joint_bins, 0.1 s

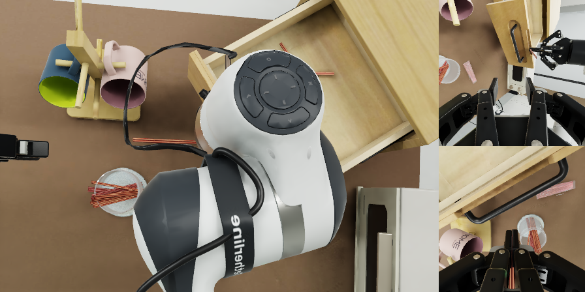R joints 13 21 2 -67 4 87 103, 626 -182 344, 0 7 -100, -100 -7 0, 3. L joints -2 6 -14 -97 -60 109 3, 594 57 397, 5 -86 -50, 3 -50 86, 44. Camera 553 -140 1010, 10 -8 -99, 5 -99 9

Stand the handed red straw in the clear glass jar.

129 128 129 126 130 130 130 0 128 128 128 128 128 128 128 129
